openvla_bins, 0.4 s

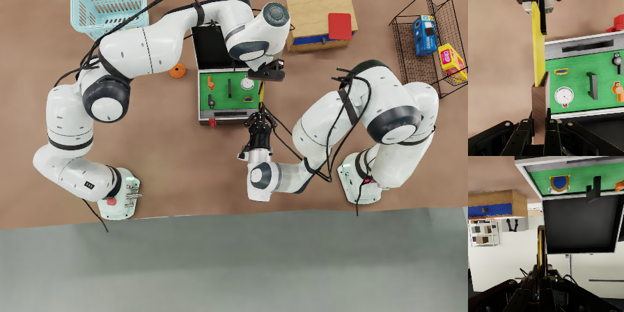R 101 -187 1047, 4 -98 19, -100 -5 -2, 4. L 112 -318 1047, 2 12 99, -100 -8 3, 17. Camera 1217, -1 -20 -98

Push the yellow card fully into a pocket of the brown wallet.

130 128 131 136 129 127 0 128 128 128 128 128 128 1
